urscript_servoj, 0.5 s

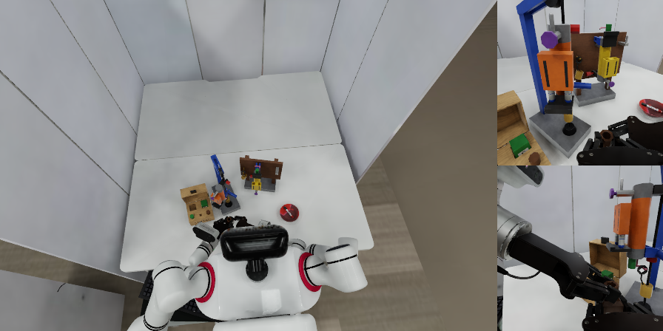R joints 13 111 -158 -69 -141 25 166, 294 90 108, 51 82 -24, 85 -53 0, 30. L joints 29 -104 132 112 -30 -14 21, 292 97 134, 73 -47 -51, -54 -84 0, 20. Camera -112 20 1326, 49 -3 -87, -10 -100 -2
servoj([0.2298, 1.9410, -2.7659, -1.1992, -2.4584, 0.4420, 2.9046]) # right
rq_move(136) # right
servoj([0.5096, -1.8089, 2.3122, 1.9576, -0.5262, -0.2438, 0.3683]) # left
rq_move(176) # left

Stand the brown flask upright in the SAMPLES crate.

servoj([0.2411, 1.9348, -2.7719, -1.1994, -2.4580, 0.4457, 2.9146]) # right
rq_move(72) # right
servoj([0.5093, -1.8081, 2.3129, 1.9598, -0.5283, -0.2390, 0.3702]) # left
rq_move(219) # left
